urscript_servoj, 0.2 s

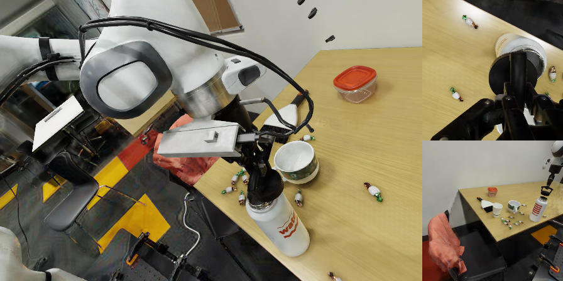R joints -11 4 -31 -123 0 126 -51, 404 -361 310, -3 -1 -100, -12 99 0, 18. Camera 193 -622 647, 45 70 -55, 49 -71 -50
servoj([-0.1922, 0.0674, -0.5354, -2.1418, -0.0011, 2.1946, -0.8831])
rq_move(203)

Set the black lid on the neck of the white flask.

servoj([-0.1752, -0.0230, -0.5205, -2.2670, -0.0477, 2.2607, -0.8216])
rq_move(255)
